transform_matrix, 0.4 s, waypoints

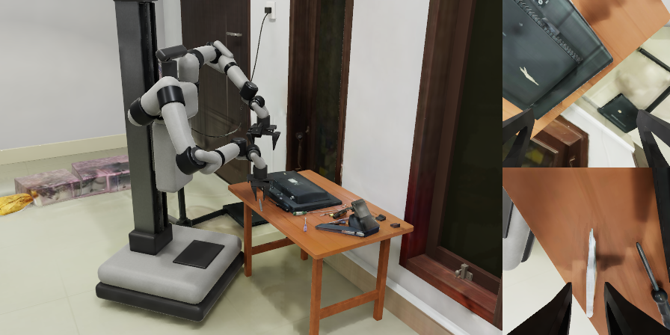R 331 49 32, 0 -1 -100, 91 41 -1, 26. L 270 270 173, 0 3 -100, -100 -3 0, 89. Camera 922 -1651 816, -32 88 -34, 94 35 0
right matrix: -0.414 0.910 -0.004 0.331 0.910 0.414 -0.011 0.049 -0.008 -0.008 -1.000 0.032; gripper: 0.026
left matrix: 0.033 -0.999 0.000 0.270 -0.999 -0.033 0.030 0.270 -0.030 -0.001 -1.000 0.173; gripper: 0.089

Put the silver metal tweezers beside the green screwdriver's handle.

right matrix: -0.390 0.921 -0.001 0.335 0.921 0.390 0.001 0.052 0.001 0.000 -1.000 0.013
left matrix: 0.032 -0.999 0.000 0.270 -0.999 -0.032 0.030 0.269 -0.030 -0.001 -1.000 0.173
